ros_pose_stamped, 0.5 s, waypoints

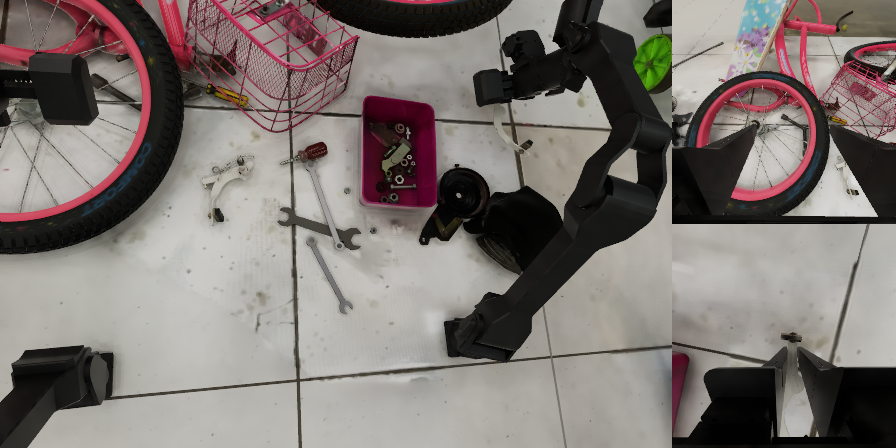R 474 -432 58, 27 5 -96, 18 -98 0, 9. L 346 307 272, 75 -1 -67, -1 -100 1, 86. Camera 74 75 702, 20 -22 -95, -8 -97 21
right_pose: {position: {x: 0.4739, y: -0.4325, z: 0.0582}, orientation: {x: -0.986, y: -0.092, z: -0.139, w: 0.012}}
right_gripper: {position: 0.0093}
left_pose: {position: {x: 0.3459, y: 0.3073, z: 0.2719}, orientation: {x: 0.913, y: -0.005, z: 0.409, w: 0.005}}
left_gripper: {position: 0.0860}

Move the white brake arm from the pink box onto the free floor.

right_pose: {position: {x: 0.4770, y: -0.4406, z: 0.0195}, orientation: {x: -0.986, y: -0.089, z: -0.142, w: 0.010}}
right_gripper: {position: 0.0400}
left_pose: {position: {x: 0.3459, y: 0.3077, z: 0.2720}, orientation: {x: 0.912, y: -0.004, z: 0.409, w: 0.005}}
